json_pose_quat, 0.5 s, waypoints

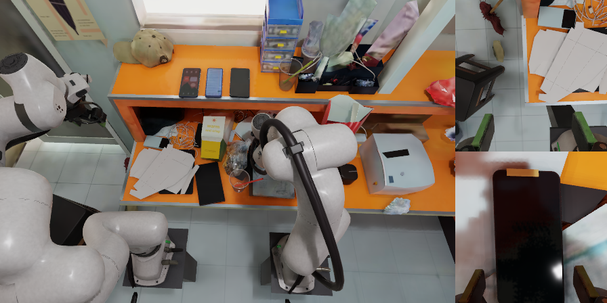R 512 -196 50, 30 -18 -93, -50 -87 1, 91. L 337 471 423, 20 0 -98, 0 -100 0, 82. Camera -162 -32 1156, 48 2 -87, 4 -100 -1
{"right": {"position": [0.512, -0.196, 0.050], "rotation": [0.050, 0.950, -0.253, 0.174], "gripper": 0.091}, "left": {"position": [0.337, 0.471, 0.423], "rotation": [0.000, 0.995, -0.002, 0.101], "gripper": 0.082}}

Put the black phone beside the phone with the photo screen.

{"right": {"position": [0.515, -0.198, 0.035], "rotation": [0.049, 0.950, -0.254, 0.173]}, "left": {"position": [0.337, 0.470, 0.423]}}
